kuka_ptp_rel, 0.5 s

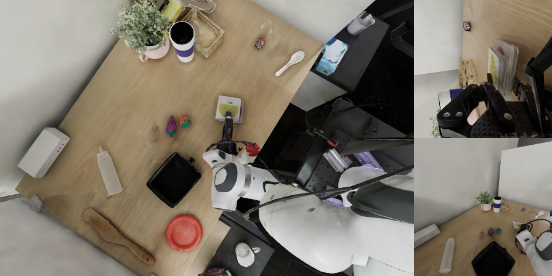R joints 41 44 -16 -120 -75 121 68, 543 22 42, 40 -83 -39, -17 35 -92, 36. Camera 537 194 902, 4 -7 -100, -86 -51 0

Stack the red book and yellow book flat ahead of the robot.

PTP_REL {A1 -10.61, A2 -9.87, A3 2.13, A4 -5.07, A5 5.87, A6 17.28, A7 -13.56}
GRIP(65.1)
